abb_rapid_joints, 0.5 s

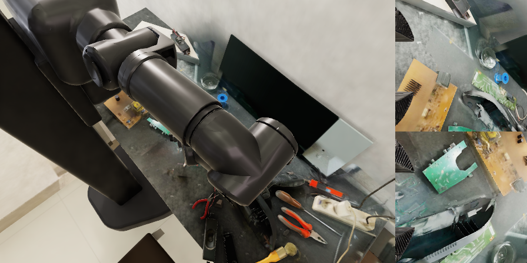R joints 8 -97 65 -138 -33 6 -12, 130 -214 125, 27 50 -82, 88 -47 0, 73. L joints -34 103 -95 -128 37 -11 -6, 212 259 173, 36 -61 -71, -86 -51 0, 68. Camera -115 -567 957, 30 35 -89, 75 -66 0
T_ROB_R: MoveAbsJ [7.9,-97.0,64.9,-137.8,-33.0,5.5,-11.9], vmax, fine, tool0;
T_ROB_R: g_MoveTo 73.3;
T_ROB_L: MoveAbsJ [-33.7,102.5,-95.2,-127.6,37.4,-10.6,-5.7], vmax, fine, tool0;
T_ROB_L: g_MoveTo 68.4;

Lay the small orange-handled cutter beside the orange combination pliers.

T_ROB_R: MoveAbsJ [17.9,-95.7,63.6,-126.5,-34.6,-0.4,-15.9], vmax, fine, tool0;
T_ROB_R: g_MoveTo 74.2;
